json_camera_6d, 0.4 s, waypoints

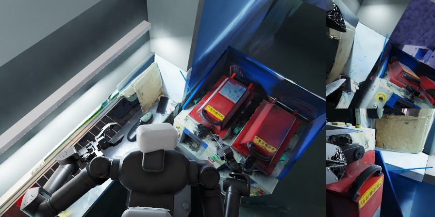R 325 175 1190, -30 -64 71, 87 -48 -6, 0. L -254 122 1139, 75 -54 38, 27 77 57, 92. Camera 1351, 0 -46 -89
{"right": {"position": [0.325, 0.175, 1.190], "rotation": [-0.380, -0.599, -0.705, 0.874, -0.481, -0.062], "gripper": 0.000}, "left": {"position": [-0.254, 0.122, 1.139], "rotation": [0.605, 0.323, -0.727, 0.273, 0.774, 0.571], "gripper": 0.092}}

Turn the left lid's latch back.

{"right": {"position": [0.287, 0.197, 1.223], "rotation": [-0.135, -0.742, -0.657, 0.952, -0.281, 0.122], "gripper": 0.000}, "left": {"position": [-0.254, 0.122, 1.139], "rotation": [0.605, 0.323, -0.728, 0.273, 0.775, 0.570], "gripper": 0.092}}
